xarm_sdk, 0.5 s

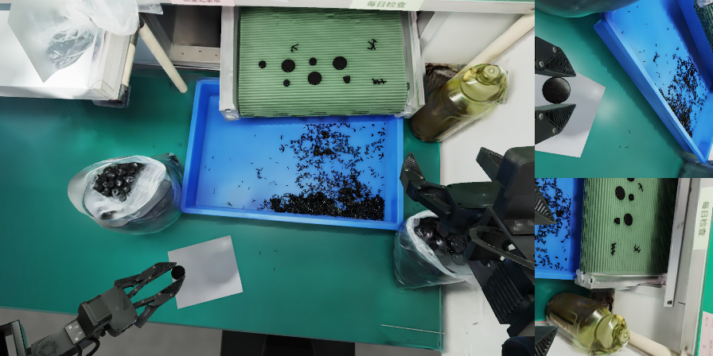R 318 -233 299, 78 1 -62, 9 -99 10, 103. L 51 274 111, 48 -55 -68, -75 -66 1, 31. Camera 159 20 791, 19 8 -98, 7 -100 -7
right.set_servo_cartesian([317.6, -233.1, 298.8, 171.3, -50.9, 11.9])
right.set_gripper_position(850)
left.set_servo_cartesian([50.8, 273.6, 111.4, 179.2, -47.2, -48.0])
left.set_gripper_position(259)

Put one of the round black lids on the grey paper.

right.set_servo_cartesian([317.5, -233.1, 298.6, 171.3, -50.9, 11.9])
left.set_servo_cartesian([11.5, 294.5, 78.2, 179.9, -46.5, -53.3])
left.set_gripper_position(151)
